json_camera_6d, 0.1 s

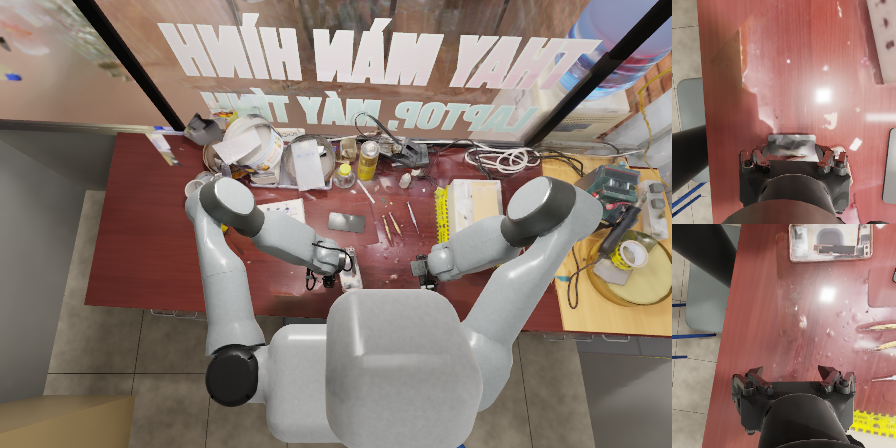R 287 184 1265, 0 30 96, -17 -94 29, 89. L -19 172 1317, 1 29 96, 8 -95 29, 76. Camera 1342, 0 -29 -96
{"right": {"position": [0.287, 0.184, 1.265], "rotation": [-0.985, 0.164, -0.055, -0.173, -0.941, 0.291], "gripper": 0.089}, "left": {"position": [-0.019, 0.172, 1.317], "rotation": [-0.997, -0.076, 0.029, 0.082, -0.953, 0.293], "gripper": 0.076}}

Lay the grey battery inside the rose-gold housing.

{"right": {"position": [0.287, 0.184, 1.265], "rotation": [-0.985, 0.164, -0.055, -0.173, -0.941, 0.291], "gripper": 0.089}, "left": {"position": [0.010, 0.164, 1.319], "rotation": [-1.000, 0.029, -0.005, -0.029, -0.955, 0.294], "gripper": 0.071}}
